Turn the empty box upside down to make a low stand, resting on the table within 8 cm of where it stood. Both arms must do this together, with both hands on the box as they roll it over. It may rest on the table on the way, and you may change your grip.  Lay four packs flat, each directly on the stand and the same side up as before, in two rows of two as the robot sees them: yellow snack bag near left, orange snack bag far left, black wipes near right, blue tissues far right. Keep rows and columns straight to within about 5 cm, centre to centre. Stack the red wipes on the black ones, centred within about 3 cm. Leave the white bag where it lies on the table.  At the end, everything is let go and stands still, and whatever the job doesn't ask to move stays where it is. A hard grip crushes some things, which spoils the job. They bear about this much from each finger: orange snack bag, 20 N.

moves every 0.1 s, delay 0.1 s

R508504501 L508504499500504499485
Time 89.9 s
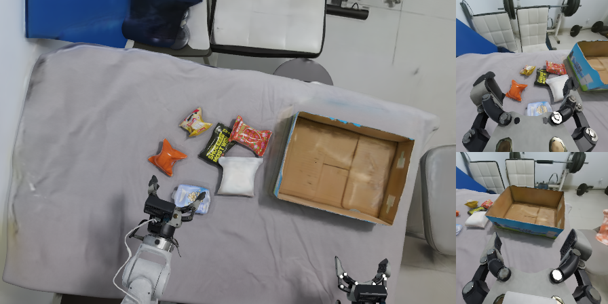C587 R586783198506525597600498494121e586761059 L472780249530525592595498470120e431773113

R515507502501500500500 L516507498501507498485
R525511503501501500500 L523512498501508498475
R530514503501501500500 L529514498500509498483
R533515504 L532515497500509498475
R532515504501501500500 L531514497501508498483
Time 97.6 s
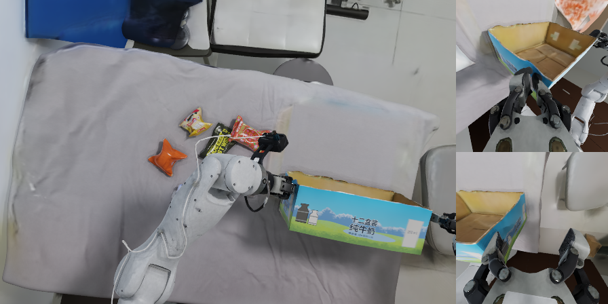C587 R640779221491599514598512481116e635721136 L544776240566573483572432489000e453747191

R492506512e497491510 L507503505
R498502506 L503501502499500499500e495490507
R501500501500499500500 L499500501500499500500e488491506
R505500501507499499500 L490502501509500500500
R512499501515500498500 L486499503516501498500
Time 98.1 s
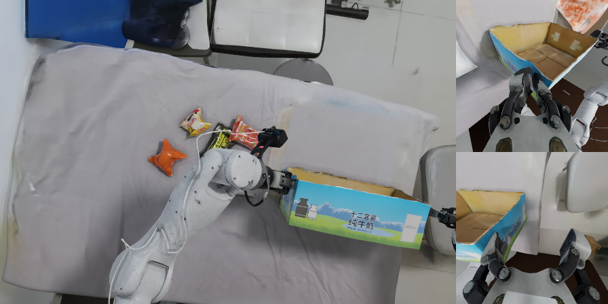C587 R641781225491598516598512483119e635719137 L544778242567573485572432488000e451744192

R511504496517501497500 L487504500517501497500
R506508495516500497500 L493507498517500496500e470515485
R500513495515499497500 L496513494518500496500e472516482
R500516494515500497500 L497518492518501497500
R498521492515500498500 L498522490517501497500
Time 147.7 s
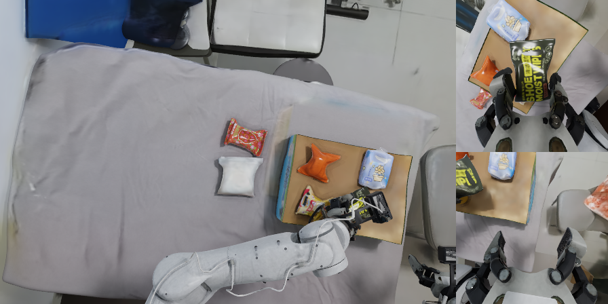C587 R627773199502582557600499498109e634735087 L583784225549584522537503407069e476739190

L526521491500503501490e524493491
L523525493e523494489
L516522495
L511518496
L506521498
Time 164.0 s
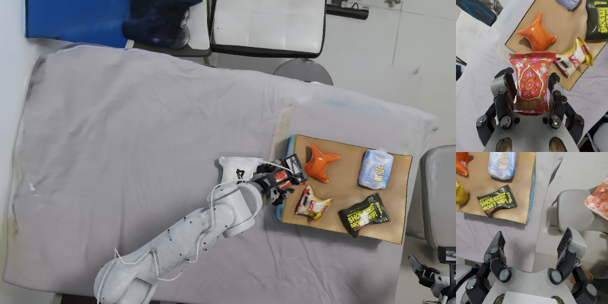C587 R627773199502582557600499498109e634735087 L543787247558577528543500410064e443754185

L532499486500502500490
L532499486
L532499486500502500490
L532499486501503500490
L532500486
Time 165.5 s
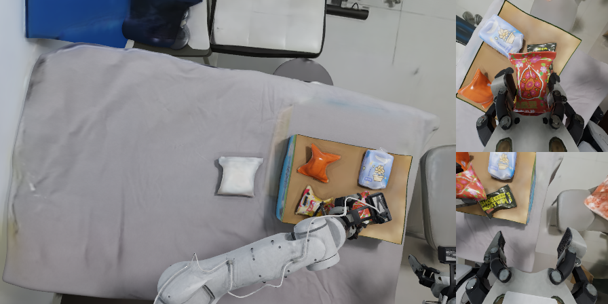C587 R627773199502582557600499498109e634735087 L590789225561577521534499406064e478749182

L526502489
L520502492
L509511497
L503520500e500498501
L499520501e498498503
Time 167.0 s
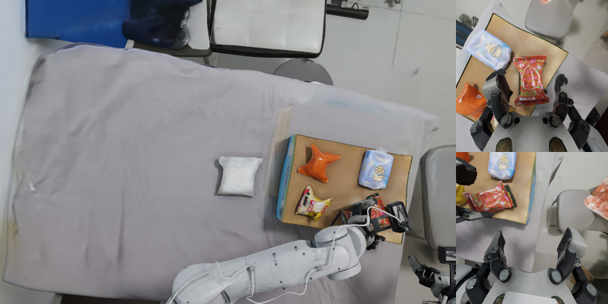C587 R627773199502582557600499498109e633735086 L599784220560577521533499406089e485742184

L501490502
hold
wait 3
R504489496503500500500 L494489498501500498505
R508479491505500499500 L489479495502500495505
R518469479508500499500 L476469486503500492512
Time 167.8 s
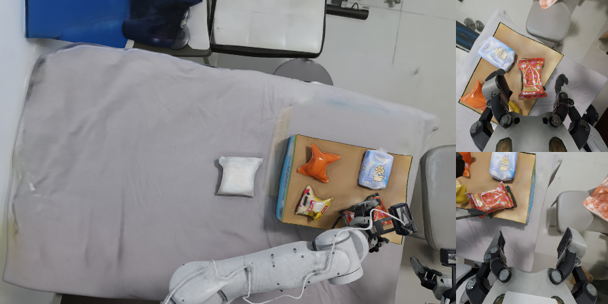C587 R628770198502581559600499498109e632737085 L598779220562575522533500406092e482741185

R526464469509500500500 L465464479503500491509
R528463469510502501500e478514473 L466463478503501491513
R524464473509502500500e484503477 L470464480503501492509
R514481483504501499500 L483479489502500495505
R506495494 L495493496
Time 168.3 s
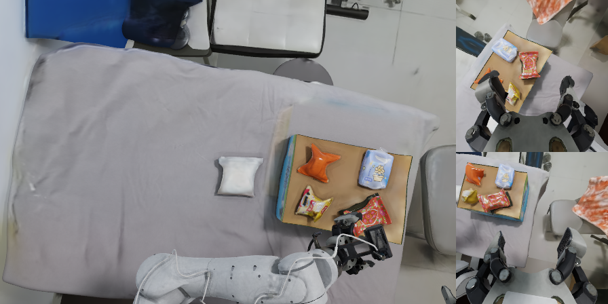C587 R639753185503571570600498498109e623745075 L584762212572565526534500406109e465748188

hold
hold
hold
hold
hold
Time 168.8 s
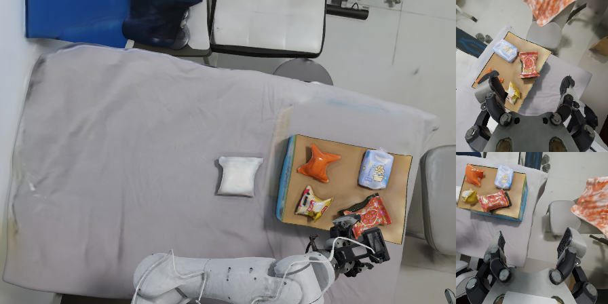C587 R639753184503571570600498498109e623745074 L583761212572564526534500406110e463748188

hold
hold
hold
hold
hold
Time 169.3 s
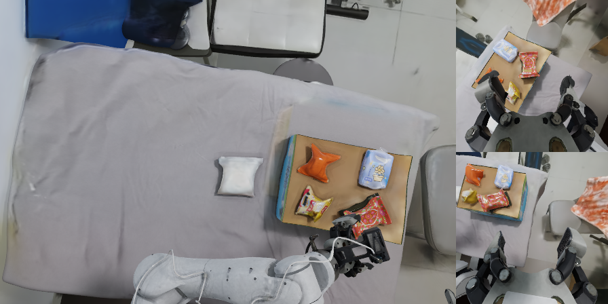C587 R640753184503571570600498498109e622745074 L583761212572564526534500406110e463748188

hold
hold
hold
hold
hold
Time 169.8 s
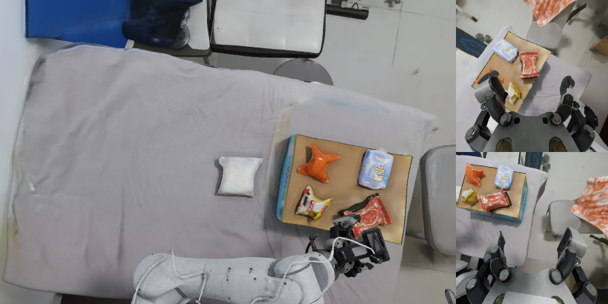C587 R640753184503571570600498498109e622745074 L583761212572564526534500406110e463748188

done
